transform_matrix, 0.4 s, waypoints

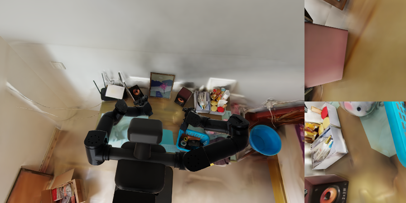R 430 -329 217, 50 -31 -81, 43 90 -8, 106. L 582 115 64, 60 36 -71, -61 78 -13, 95. Camera -147 -42 1446, 46 3 -89, 10 -99 2
right matrix: -0.749 0.434 0.501 0.430 0.313 0.898 -0.310 -0.329 -0.585 -0.076 -0.808 0.217; gripper: 0.106
left matrix: -0.509 -0.612 0.605 0.582 -0.512 0.780 0.359 0.115 -0.692 -0.127 -0.711 0.064; gripper: 0.095

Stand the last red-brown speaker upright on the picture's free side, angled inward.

right matrix: -0.748 0.435 0.501 0.430 0.313 0.897 -0.312 -0.329 -0.585 -0.077 -0.808 0.217; gripper: 0.107
left matrix: -0.543 -0.773 0.328 0.483 -0.747 0.623 0.230 0.014 -0.382 -0.120 -0.916 0.105; gripper: 0.072
